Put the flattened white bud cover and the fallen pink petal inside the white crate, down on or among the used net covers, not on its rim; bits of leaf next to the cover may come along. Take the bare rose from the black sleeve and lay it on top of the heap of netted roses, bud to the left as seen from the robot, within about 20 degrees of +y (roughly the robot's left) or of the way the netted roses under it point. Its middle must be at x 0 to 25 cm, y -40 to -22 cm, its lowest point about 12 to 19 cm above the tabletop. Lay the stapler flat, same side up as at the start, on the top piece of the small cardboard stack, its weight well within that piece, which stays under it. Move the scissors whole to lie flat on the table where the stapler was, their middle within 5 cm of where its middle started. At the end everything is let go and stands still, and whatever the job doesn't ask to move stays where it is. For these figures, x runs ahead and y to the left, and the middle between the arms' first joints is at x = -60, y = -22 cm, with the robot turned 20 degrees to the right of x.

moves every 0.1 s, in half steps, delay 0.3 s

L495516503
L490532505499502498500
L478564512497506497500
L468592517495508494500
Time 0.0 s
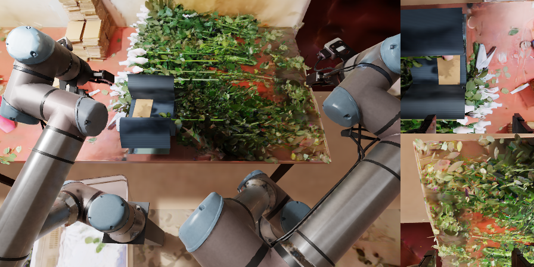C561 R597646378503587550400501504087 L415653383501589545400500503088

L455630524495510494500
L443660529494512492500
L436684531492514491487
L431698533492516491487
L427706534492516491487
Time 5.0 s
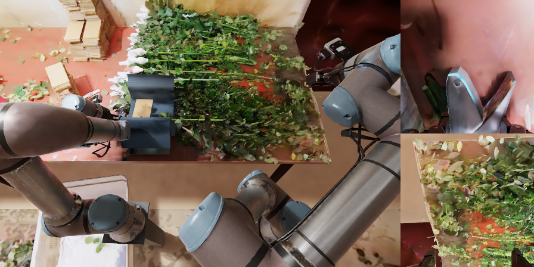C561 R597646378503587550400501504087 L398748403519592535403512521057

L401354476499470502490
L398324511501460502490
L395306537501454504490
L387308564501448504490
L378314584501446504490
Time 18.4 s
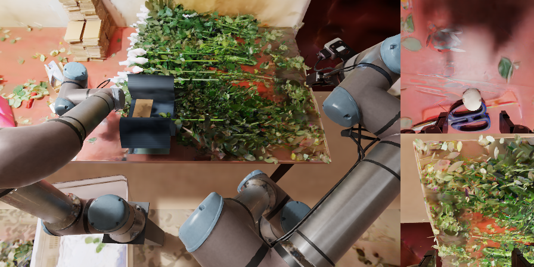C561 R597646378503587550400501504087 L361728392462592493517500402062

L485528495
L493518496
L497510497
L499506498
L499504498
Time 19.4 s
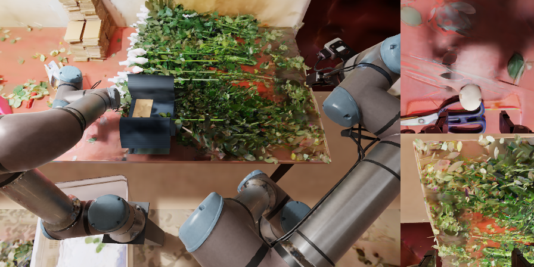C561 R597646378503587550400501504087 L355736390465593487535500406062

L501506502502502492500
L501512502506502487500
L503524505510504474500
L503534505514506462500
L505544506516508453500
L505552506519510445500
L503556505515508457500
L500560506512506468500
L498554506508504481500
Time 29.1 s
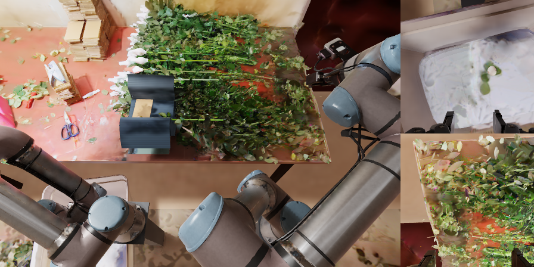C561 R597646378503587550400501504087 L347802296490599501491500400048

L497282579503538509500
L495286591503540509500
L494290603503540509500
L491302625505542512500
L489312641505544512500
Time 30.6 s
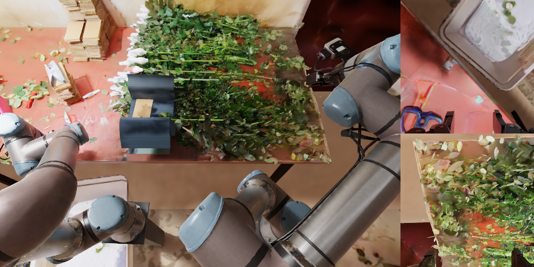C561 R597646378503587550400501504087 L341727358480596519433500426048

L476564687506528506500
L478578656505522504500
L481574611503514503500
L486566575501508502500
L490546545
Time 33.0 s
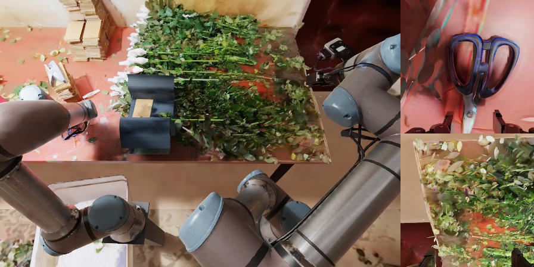C561 R597646378503587550400501504087 L335744403481594528418500443048

L499516502
L499510502
L499506502500500500460
L499504502500500500460
L500504500500500500460
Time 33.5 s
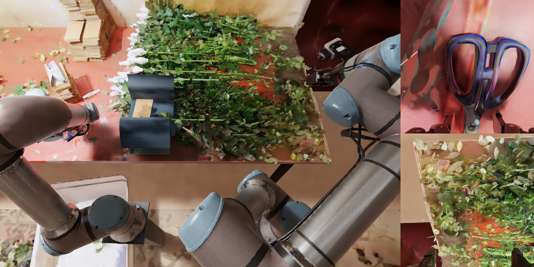C561 R597646378503587550400501504087 L335749404482594527418500443048

L500502500
L500502500500500500460
L500500500500500500475
L500500500500500500476
L501500498500500500476
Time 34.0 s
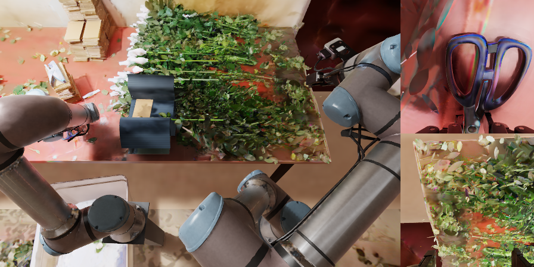C561 R597646378503587550400501504087 L335750404482594527418500443025

L502482494498500499476
L505466489
L510444482
L512426481
L511438485
L510456486
L507474492
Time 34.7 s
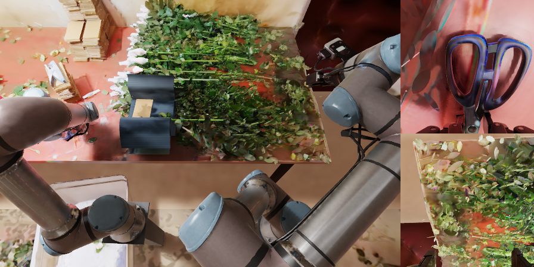C561 R597646378503587550400501504087 L336747403482595527418500443025

L504486495
L503492497
L501496496
hold
hold
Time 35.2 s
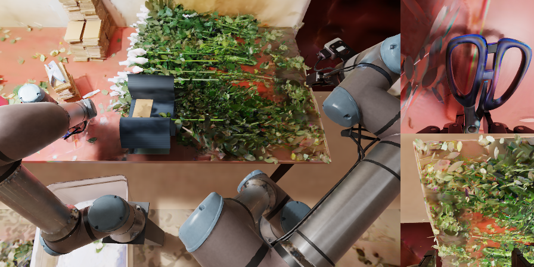C561 R597646378503587550400501504087 L337741402482595527418500443025

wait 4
L517500499500504500490
L535500496500510500490
L571500492502522501490
L602498487502534501490
L641498482502548501490
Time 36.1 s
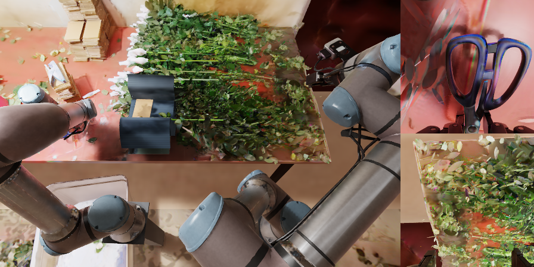C561 R597646378503587550400501504087 L337740401482595526417500444025

L673498475500558500490
L697498472500566500490
L710498470500570500490
L700504481501568498490
L686512492501566498490
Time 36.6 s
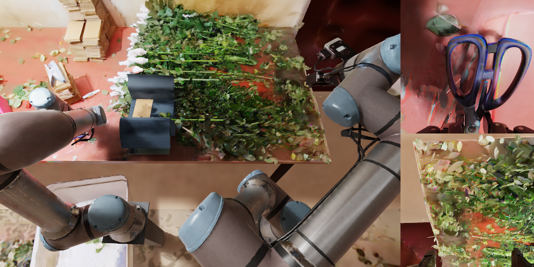C561 R597646378503587550400501504087 L351740399486595529410500457025

L657522514501548498490
L632532532500532500490
L602538548500518500490
L581544556500508500490
L556540555
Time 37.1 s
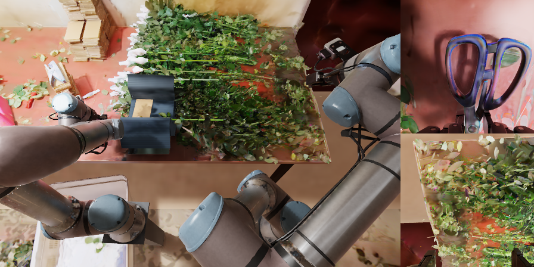C561 R597646378503587550400501504087 L383741397498595532400500492025

L538536553
L524524539
L513516525
L506508514
L503504509
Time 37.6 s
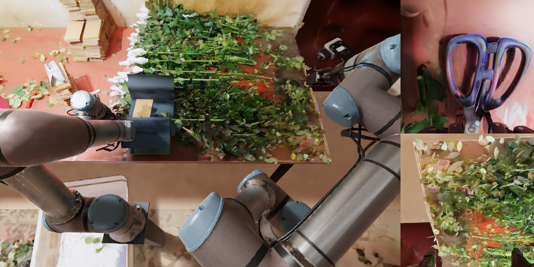C561 R597646378503587550400501504087 L394747404500595532400500498025

L503502505
L501502504
hold
hold
hold
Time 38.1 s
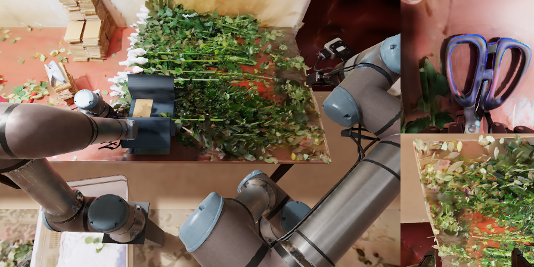C561 R597646378503587550400501504087 L395748407500595532400500498025

hold
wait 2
L501498498500500500518
L501498498500500500518
L501498498500500500518
L501498498500500500518
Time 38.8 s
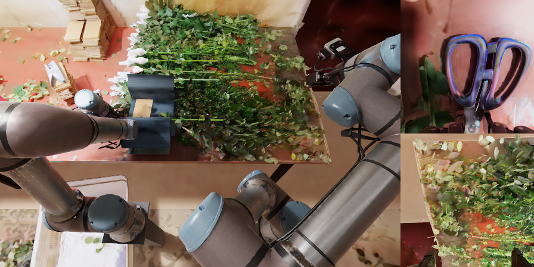C561 R597646378503587550400501504087 L395749407500595532400500498025

L497484495500500500518
L494468492
L491434487
L486406483
L498366479
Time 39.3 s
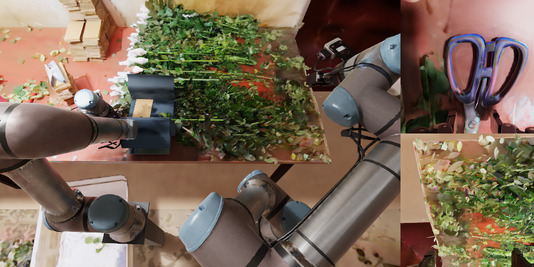C561 R597646378503587550400501504087 L395748407500595533400500498043

L513336472
L550326467500478500500
L584324465502454501500
L626346465502432501500
L658366469502418501500
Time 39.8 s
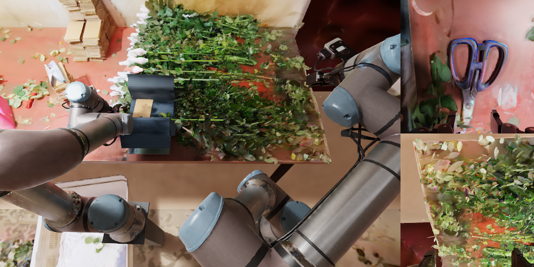C561 R597646378503587550400501504087 L395733404500595532400500498043

L682388472502412501500
L696404474502410501500
L704414474504408501500
L708418476504408501500
L713420475503412503500
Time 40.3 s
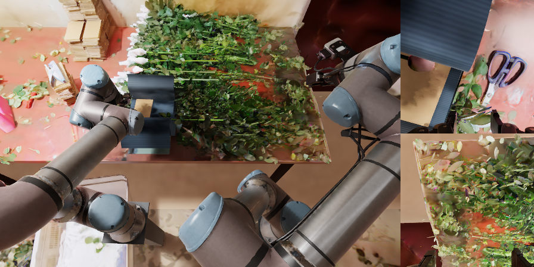C561 R597646378503587550400501504087 L414710399489595530406500465043

L716422476503416503500
L721432475501418502500
L721440473501418502500
L714466475501410502500
L707490473501402502500
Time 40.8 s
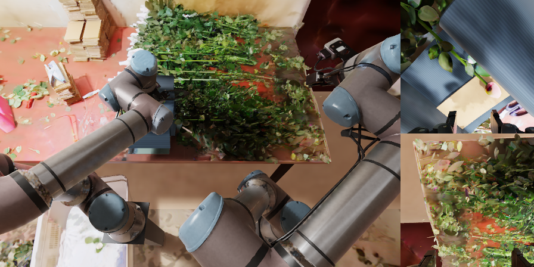C561 R597646378503587550400501504087 L445698396476594522432500426043

L678538477501400502500
L653580480501400502500
L607608485499426502500
L568622489499450502500
L535606494500472500500
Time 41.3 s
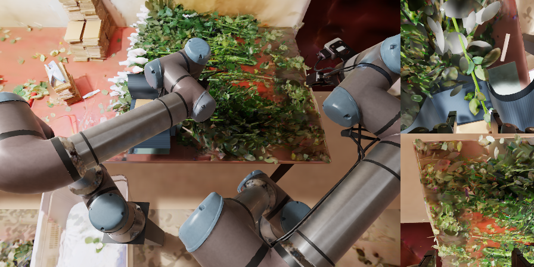C561 R597646378503587550400501504087 L476695393468594509474500404043

L511588497500486500500
L502560499500494500500
L498538499
L498522499
L498512499
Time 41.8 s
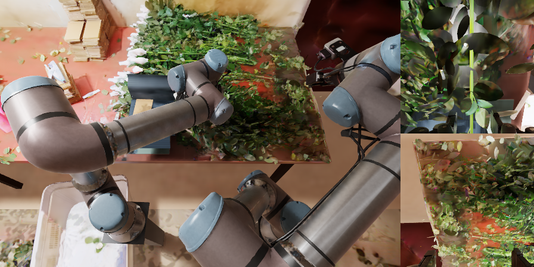C561 R597646378503587550400501504087 L486710391466594500500500400043

L500508500
L500506500
L500504500
hold
hold
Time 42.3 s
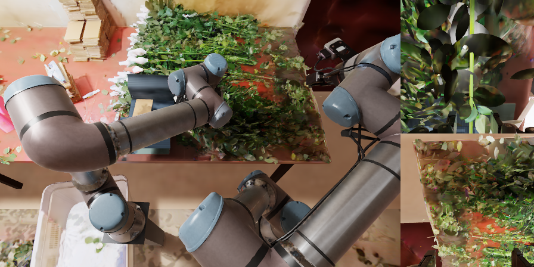C561 R597646378503587550400501504087 L486713391466594500500500400043

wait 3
L496512501
L491526503500498500500
L484546504
L478560504
L479560502
L480556502
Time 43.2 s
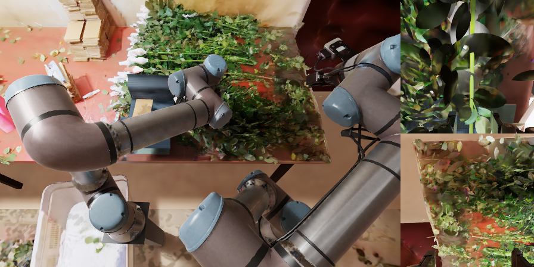C561 R597646378503587550400501504087 L486715391466594500501500400043

L485540502
L491524501
L494514500
L498506501
L498502499500500500460
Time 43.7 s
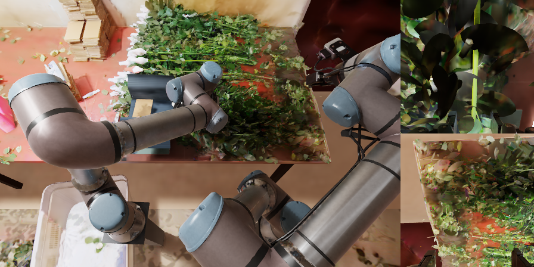C561 R597646378503587550400501504087 L483723391466594500501500400043

L500500500500500500460
L500500500500500500460
hold
L500500500500500500465
L500500500500500500480
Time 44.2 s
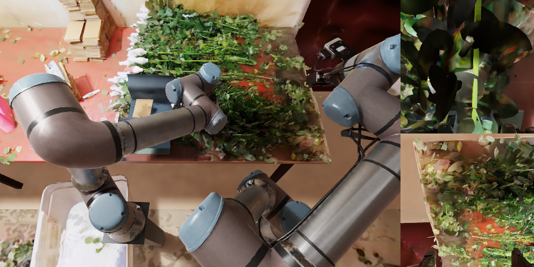C561 R597646378503587550400501504087 L482724391466594499501500400039

L499500502500500500495
L499500502500500500495
L499484502500500500495
L500466500
L500430500
L500396500
L501356511
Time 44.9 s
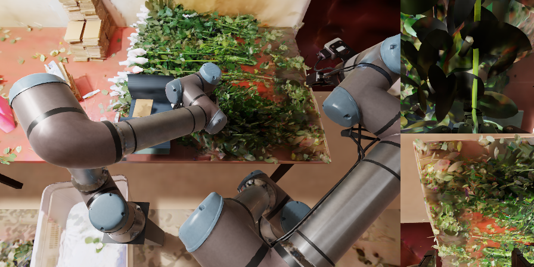C561 R597646378503587550400501504087 L482724391466594499501500400006

L500326521
L499316558
L499314592500498500495
L498346635500496500495
L499378669
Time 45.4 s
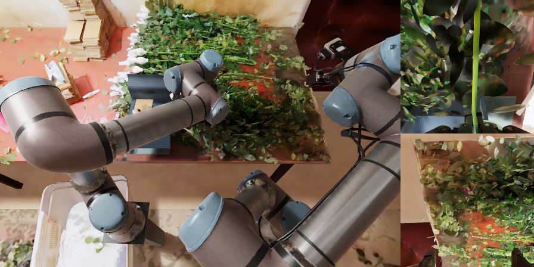C561 R597646378503587550400501504087 L482711392466594499501500400006

L497414696500494500495
L498442713500494500495
L497460723500494500495
L496470727500494500495
L496492727500494500495
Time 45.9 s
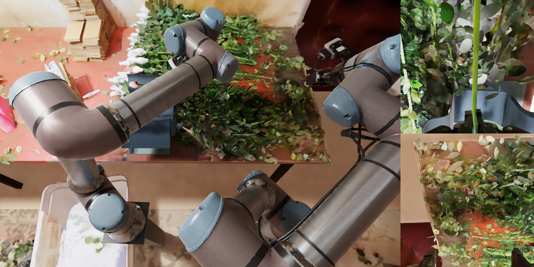C561 R597646378503587550400501504087 L483686413466594499503500400006

L496512725500492500495
L496564699500494500495
L494608676
L495646626
L497670585
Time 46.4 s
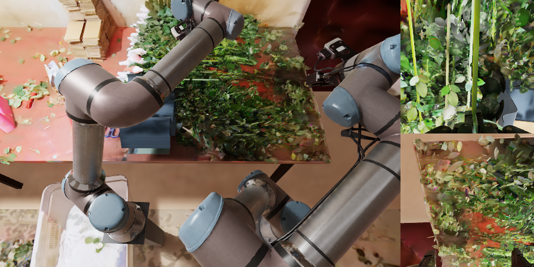C561 R597646378503587550400501504087 L483683447466594498506500400006

L499664550
L499650525
L499620510
L499592504
L499560502
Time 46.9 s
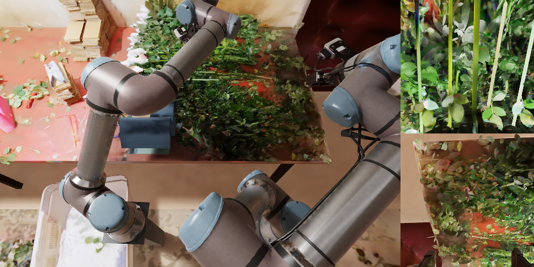C561 R597646378503587550400501504087 L482703466466594497508500400006

L500536500
L500520500
L500510500
L500506500
hold
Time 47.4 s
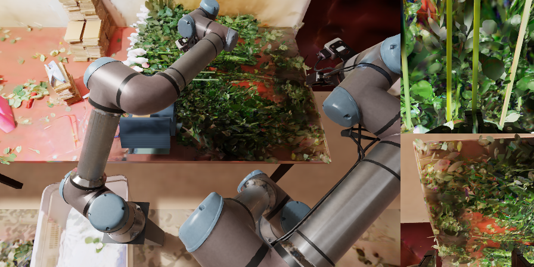C561 R597646378503587550400501504087 L482716467466594497508500400006

hold
hold
hold
hold
hold
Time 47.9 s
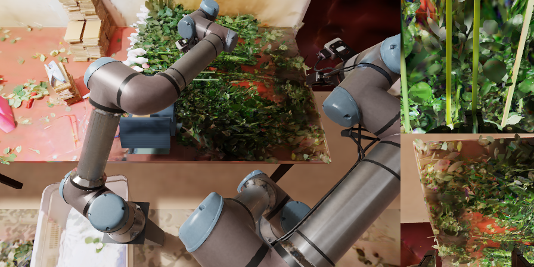C561 R597646378503587550400501504087 L482717467466594497508500400006

L501498498500500500521
L501498498500500500521
L501498498500500500521
L500498500500500500521
L500480500500500500518
L500464500
L484432499500496500524
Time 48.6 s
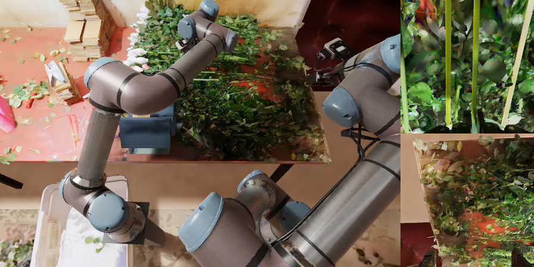C561 R597646378503587550400501504087 L482717467466594497508500400017

L466408496500494500524
L413408490500486500524
L366416486502480501524
L326434482502474501517
L298448478502470501500
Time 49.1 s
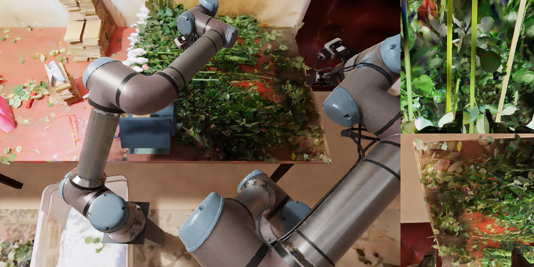C561 R597646378503587550400501504087 L480711466465594496509499400030

L282456475500466500500
L275460476500466500500
L272464474499464502500
L272466474499464502500
L270478472499464502500
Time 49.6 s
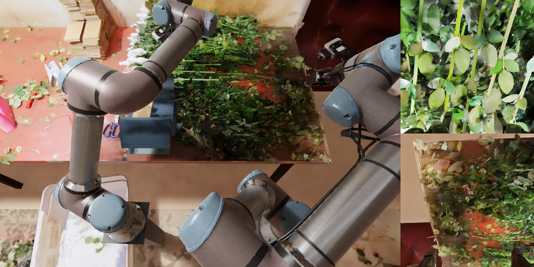C561 R597646378503587550400501504087 L455701464466594492522500402051

L270488474499464502500
L270512472501464502500
L274530473501464502500
L282560475501462502500
L288582475499462502500
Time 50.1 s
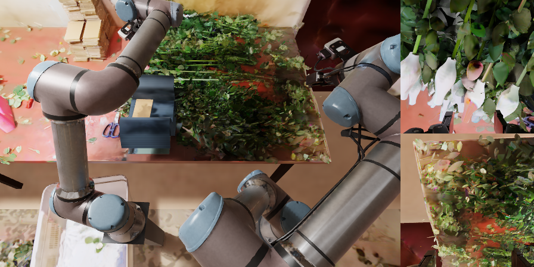C561 R597646378503587550400501504087 L421698460467593485540499408051

L302610477499464502500
L313634476498464501500
L330650475499466502500
L344660476499468502500
L372654474499474502500
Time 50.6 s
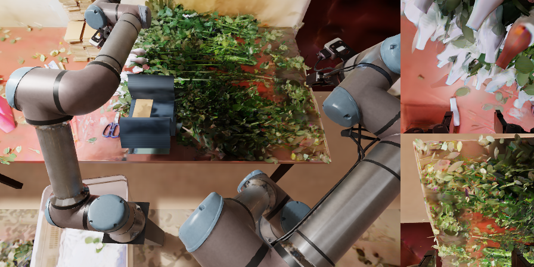C561 R597646378503587550400501504087 L388707456470593479557500418051

L396644472500482500500
L423616477500488500500
L448592480500494500500
L467560486
L482538490
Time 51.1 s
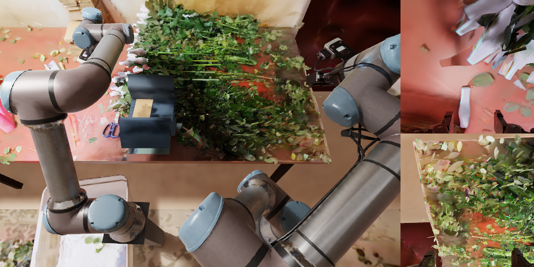C561 R597646378503587550400501504087 L367729453473593474568500427051

L489522495
L494512498
L496506499
L498504499
hold
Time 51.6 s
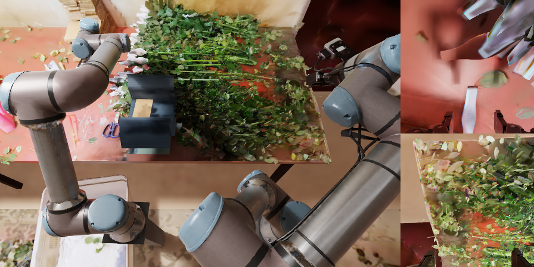C561 R597646378503587550400501504087 L362738451474593474570500428051

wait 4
L498516501
L498530501
L494550498
L491566495
L490564493
L490558491
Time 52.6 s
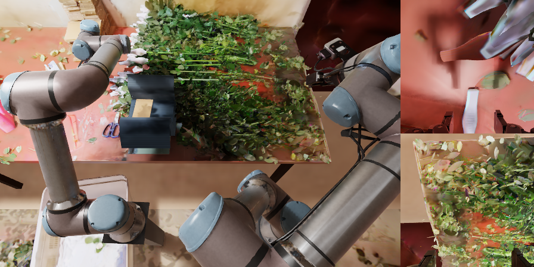C561 R597646378503587550400501504087 L361739451473593474570500428051

L492540493
L495524494
L497512497
L499506498
L500502500500498500460
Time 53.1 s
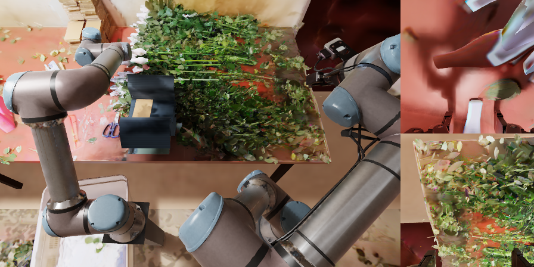C561 R597646378503587550400501504087 L360749450473593474570500428051

L500500500500498500460
L500500500500498500460
hold
L499498502500500500460
L499498502500500500472
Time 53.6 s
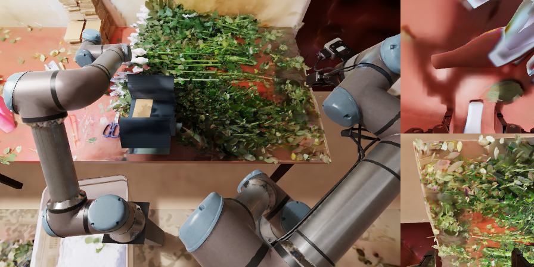C561 R597646378503587550400501504087 L360750449473593474570500429047

L500500500500500500483
L500500500500500500483
L500500500500500500483
L506486502
L511472503
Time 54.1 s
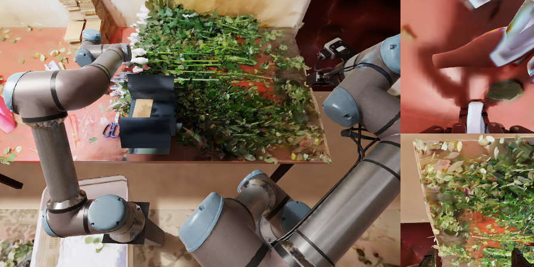C561 R597646378503587550400501504087 L360750449474593474570500429018

L524436505
L538404507
L541372477502502501490
L540354443
L520378387502506499490
L500410337502506499490
L481444302502508499490
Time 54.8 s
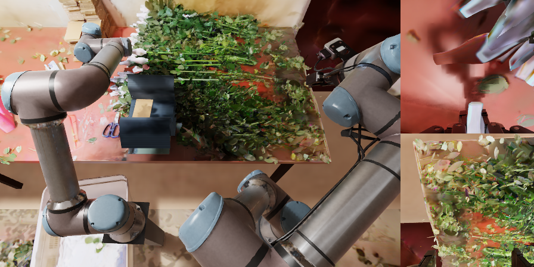C561 R597646378503587550400501504087 L363740449474593473570500429018

L466466283502508499490
L459480272502506499490
L454486266502506499490
L455488265503506497490
L453490262503506497490
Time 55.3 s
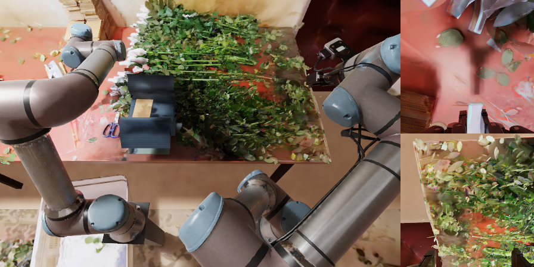C561 R597646378503587550400501504087 L363727426473593475568500427018

L453490262503508497490
L455492263502508499490
L455494263502508499490
L455496263502508499490
L455506265502506499490
